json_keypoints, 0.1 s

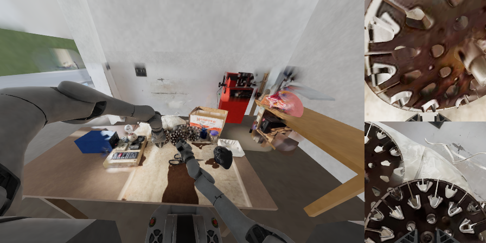R 514 49 76, 94 31 -17, 35 -77 54, 13. L 496 202 19, 30 7 -95, 22 -98 0, 11. Base. Camera -111 26 641, 85 0 -53, 0 -100 1
{"right": {"points": [401.6, 11.5, 95.7, 508.0, 61.6, 66.7, 519.7, 36.0, 84.8]}, "left": {"points": [460.5, 193.9, 133.2, 499.8, 187.1, 19.0, 493.0, 217.0, 19.0]}, "base": [0.0, 0.0, 0.000]}

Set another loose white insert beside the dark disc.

{"right": {"points": [401.7, 11.2, 95.8, 508.7, 60.1, 67.7, 519.2, 37.1, 83.8]}, "left": {"points": [457.2, 192.7, 135.0, 495.4, 188.1, 20.6, 489.7, 213.5, 20.6]}, "base": [-0.2, 0.1, -0.001]}
